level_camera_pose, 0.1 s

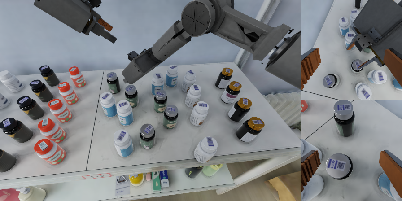R -60 317 396, -49 77 41, 64 0 77, 63. L -112 168 394, 68 70 22, 31 0 -95, 66. Base. Head 0 49. Camera 453, 0 75 66, 100 0 0
R485579349451577541564500577063 L472542348568570522531500405066 B500500500 E500500

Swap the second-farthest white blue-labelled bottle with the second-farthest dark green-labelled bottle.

R486579350451577541564499577060 L473544348567571522530500405066 E500499
